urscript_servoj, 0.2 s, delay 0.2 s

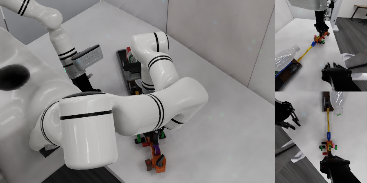R joints 62 111 -124 -64 -126 -97 179, 297 -110 68, -9 -14 -99, 84 -54 0, 8. L joints -35 -79 150 82 73 40 -109, 248 92 48, -5 -58 -81, -100 0 7, 16. Camera -194 -531 1012, 47 46 -75, 70 -71 0
servoj([1.0893, 1.9370, -2.1580, -1.1233, -2.2068, -1.6906, 3.1301]) # right
rq_move(222) # right
servoj([-0.6192, -1.3780, 2.6207, 1.4391, 1.2656, 0.6905, -1.9086]) # left
rq_move(189) # left

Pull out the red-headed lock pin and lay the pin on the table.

servoj([1.1180, 1.9605, -2.1547, -1.0617, -2.2086, -1.6689, 3.1132]) # right
rq_move(255) # right
rq_move(188) # left
